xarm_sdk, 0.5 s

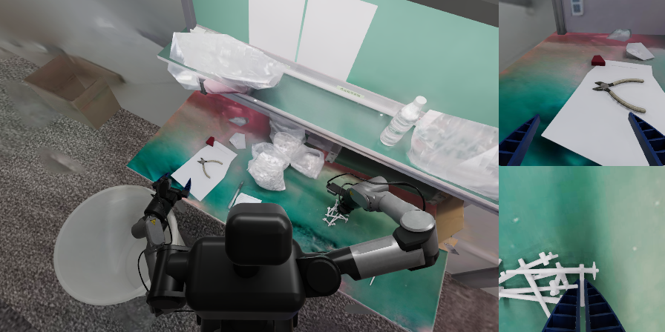R 318 -434 28, 15 3 -99, 77 -63 10, 4. L 434 313 82, 92 -28 -27, -29 -96 0, 102. Camera -96 1 1185, 48 -1 -88, 0 -100 1
right.set_servo_cartesian([317.9, -434.1, 27.6, 174.5, -6.8, 51.7])
right.set_gripper_position(33)
left.set_servo_cartesian([434.5, 313.4, 82.2, -179.6, -74.1, -17.1])
left.set_gripper_position(850)

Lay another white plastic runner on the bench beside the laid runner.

right.set_servo_cartesian([321.5, -427.5, 72.1, 174.3, -7.2, 52.0])
right.set_gripper_position(0)
